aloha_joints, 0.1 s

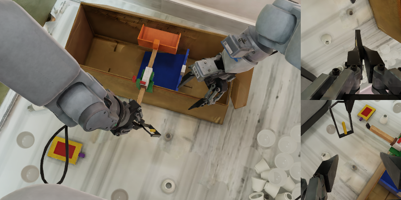R joints 39 68 -107 77 58 22 -61, 403 -17 356, -43 48 -77, 75 66 -2, 63. L joints -61 -71 134 -130 126 -11 9, 309 71 319, 17 -34 -93, 85 -43 31, 8. Camera 110 -14 1211, 29 9 -95, 30 -95 0
[-1.066, -1.235, 2.332, -2.269, 2.195, -0.193, 0.161, 0.08, 0.685, 1.181, -1.867, 1.338, 1.020, 0.392, -1.061, 0.62]

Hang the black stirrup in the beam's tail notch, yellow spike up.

[-0.974, -1.206, 2.326, -2.231, 2.026, -0.238, 0.149, 0.00, 0.686, 1.181, -1.867, 1.338, 1.020, 0.392, -1.061, 0.63]
